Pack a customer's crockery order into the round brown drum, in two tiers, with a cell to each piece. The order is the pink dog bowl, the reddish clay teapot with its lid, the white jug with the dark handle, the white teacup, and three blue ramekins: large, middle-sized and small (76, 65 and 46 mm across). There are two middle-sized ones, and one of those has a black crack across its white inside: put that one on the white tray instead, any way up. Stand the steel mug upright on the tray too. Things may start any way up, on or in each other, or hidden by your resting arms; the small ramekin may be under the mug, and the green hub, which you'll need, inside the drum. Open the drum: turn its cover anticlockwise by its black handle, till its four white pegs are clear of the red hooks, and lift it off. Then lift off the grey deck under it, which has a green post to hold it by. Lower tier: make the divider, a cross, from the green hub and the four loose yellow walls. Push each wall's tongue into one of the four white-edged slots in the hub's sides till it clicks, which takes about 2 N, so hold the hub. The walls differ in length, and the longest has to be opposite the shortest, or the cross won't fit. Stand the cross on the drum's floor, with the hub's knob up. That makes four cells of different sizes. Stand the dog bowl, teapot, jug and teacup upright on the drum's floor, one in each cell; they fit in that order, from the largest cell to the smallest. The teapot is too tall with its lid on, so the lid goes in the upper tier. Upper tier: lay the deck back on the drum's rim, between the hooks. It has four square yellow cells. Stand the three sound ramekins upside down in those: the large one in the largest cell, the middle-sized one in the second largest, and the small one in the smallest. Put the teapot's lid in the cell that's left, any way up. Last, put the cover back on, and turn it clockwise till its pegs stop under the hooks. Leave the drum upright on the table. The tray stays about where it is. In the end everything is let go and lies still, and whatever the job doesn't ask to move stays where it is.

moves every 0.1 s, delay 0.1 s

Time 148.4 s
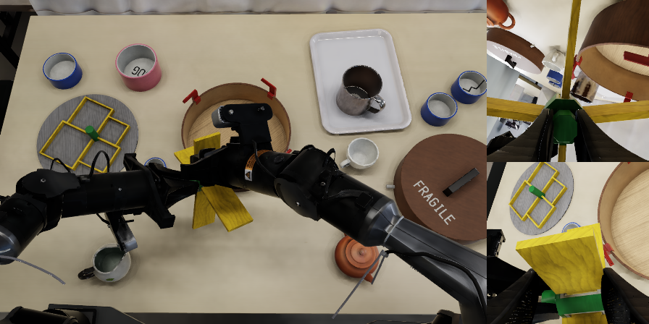C568 R487657313442571540582549530049 L481666305580554527448538577018

R500501499500500500507
hold
hold
hold
R503497496
R506494491
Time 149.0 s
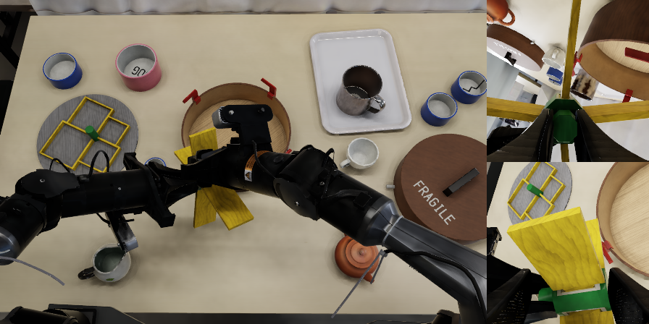C568 R488658312443572539582549529058 L481665306580553528448538576018

R515486482503499501500 L497501501501501501490
R523479475504498501500 L494501502502501502490
R539470474509497501500 L482502506509503507490
R552465475514496500500 L470503510515504512490
R564464475520495499500 L464505507521510517490
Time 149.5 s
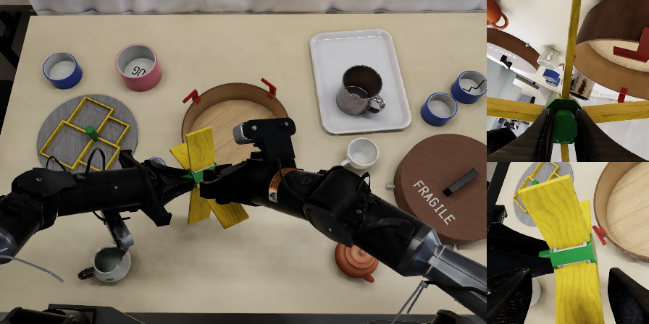C568 R496651304441569542581549532058 L477666307578555530447532579018

R571466475524495498500 L463506502523514520490
R573475473527495497500 L467508494522519522490
R573483470529496496500 L471509490521522523490
R570495469530497494500 L476510487519525523490
R566503469530498493500 L478509485518527522490
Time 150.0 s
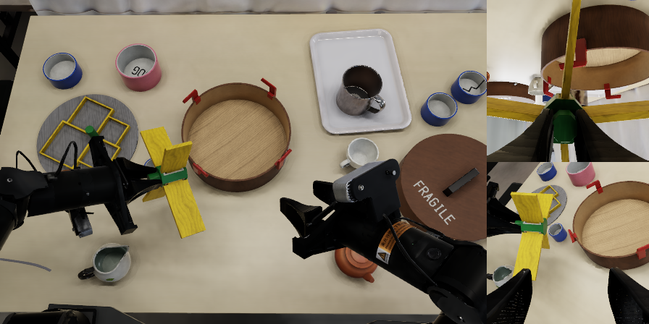C568 R524639291438553558578534552058 L463669308568565534462492592018

R559513473529499492500 L482506485516528521490
R552519476529501491500 L484504485515529521490
R538519483523502492500 L487500488514530521490
R524516488518501493500 L489496491513530521490
R511508493509500496500 L491491497512530521490
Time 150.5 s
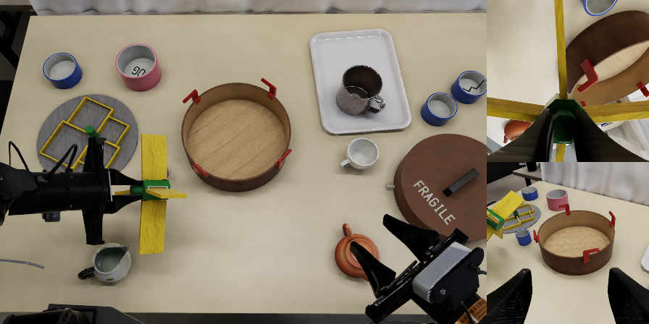C568 R546644280442532575580505560058 L456670304559577525505465594018

R505503498505500498500 L494487502512531521490
R503500500 L494485508512530522490
L494486512512528523490
L491489516512527523490
L488491519513526524490
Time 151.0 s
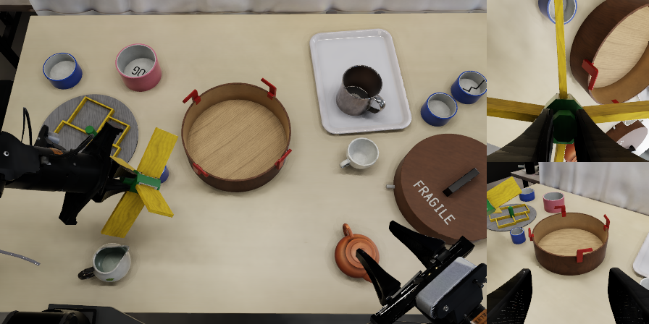C568 R548646279442529576580500560058 L454663307543588521552457573018

L485494521513526524490
L484494522514526525490
L483494524513527525490
L483494525513527526490
L483493528512527526490
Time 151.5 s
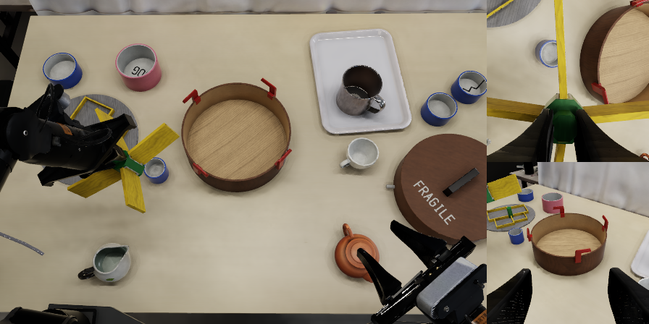C568 R548646279443529577580499560058 L449659315523594526586468540018

L484493529511527527490
L486491531511527527490
L487490531511527527490
L490489533510527527490
L493487535510527527490
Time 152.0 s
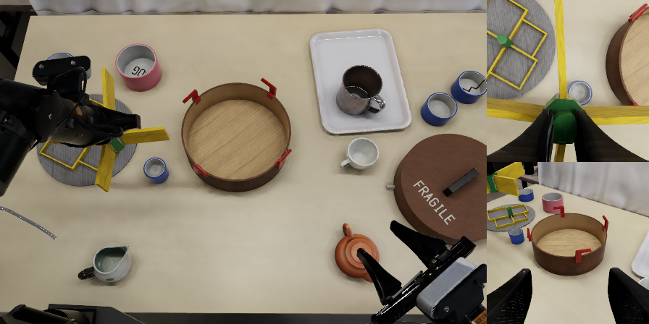C568 R548646279443529576580499560058 L444656326502594535600498501018

L497485538510527528490
L500483539510527528490
L505481540510527528490
L508479541510527528490
L512481536509524524490
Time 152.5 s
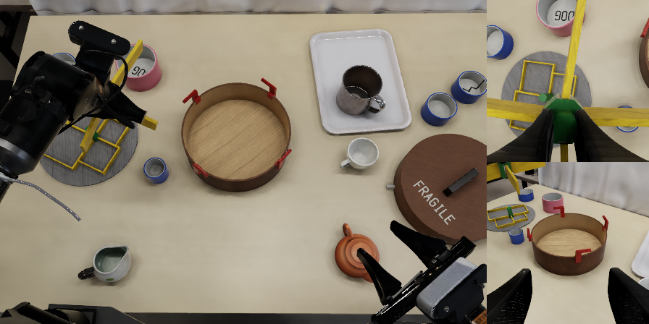C568 R548646279443529576580499560058 L444650339485586548588534467018

L515485532507520520490
L525498522501516510490
L533510514497514503490
L543521507492513497490
L550527502489513495490
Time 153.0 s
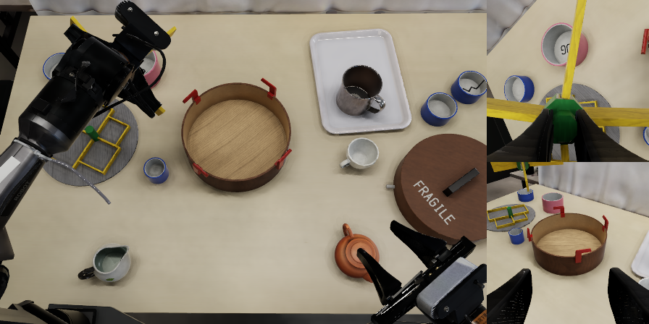C568 R548646279443529576580499560058 L453648348484582555569549447018

L554529499487514493490
L554529495487514493490
L554528493487514493490
L554528491487514493490
L554527489487514492490
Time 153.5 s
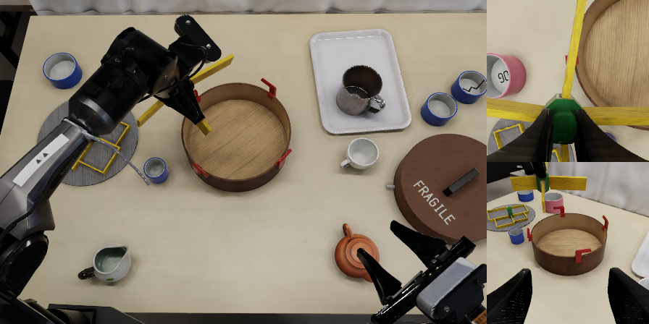C568 R548646279443529576580499560058 L474659347501591541562532428018

L553527487488514492490
L544525488490512493490
L535524490493510495490
L520522495496506497490
L511521500499503498490
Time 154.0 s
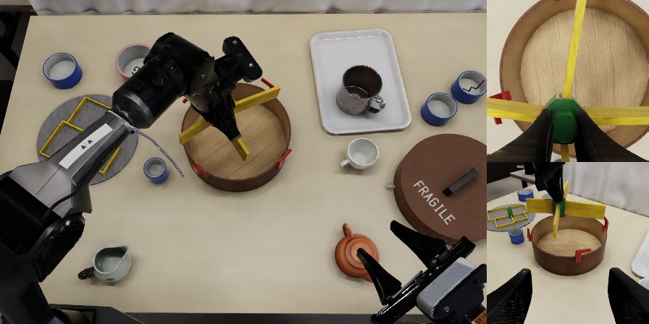C568 R548646279443529576580499560058 L492670342515596525551515415018

L505517502
L502515502
L502510502
L502506502
L502504501
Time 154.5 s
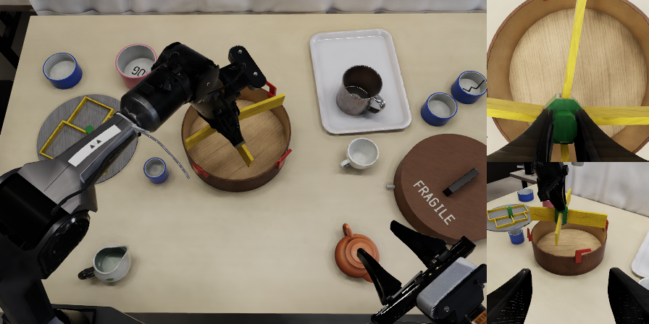C568 R548646279443529576580499560058 L493674342516596524550513415018

L501504501
L501504501
L501503501
L501503501
L501502501
hold
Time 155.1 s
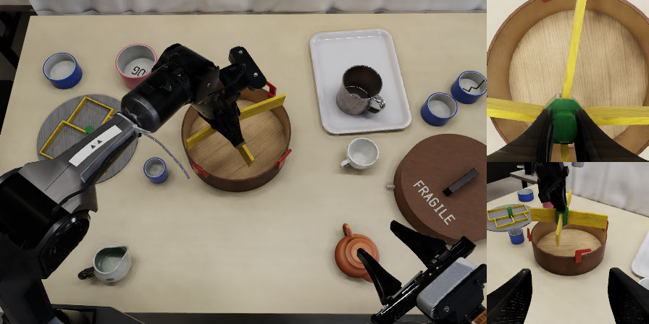C568 R548646279443529576580499560058 L493675342516595525550514415018

hold
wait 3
R497491502497501503500 L500496500
R494482504493503506500 L500492499
R488461510487506513510 L499485499
R483444514483508519510 L499478499
